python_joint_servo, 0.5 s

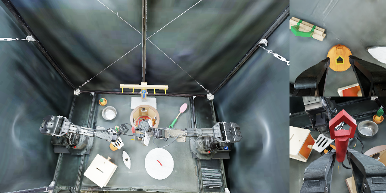R joints 0 -6 17 -23 18 32, 20 45 295, 12 87 -47, 98 -18 -7, 17. L joints -2 -6 39 7 51 -51, 6 180 79, 9 -8 -99, -72 -69 -1, 34. Camera -204 -17 1252, 44 0 -90, 3 -100 1
right.servo_j([-0.003, -0.098, 0.298, -0.404, 0.310, 0.551])
right.gripper.move(0.017)
left.servo_j([-0.037, -0.099, 0.678, 0.126, 0.897, -0.888])
left.gripper.move(0.034)

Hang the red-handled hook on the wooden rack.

right.servo_j([0.023, 0.030, 0.028, -0.660, 0.569, 0.879])
right.gripper.move(0.000)
left.servo_j([-0.007, -0.072, 0.687, 0.069, 0.900, -0.850])
left.gripper.move(0.033)
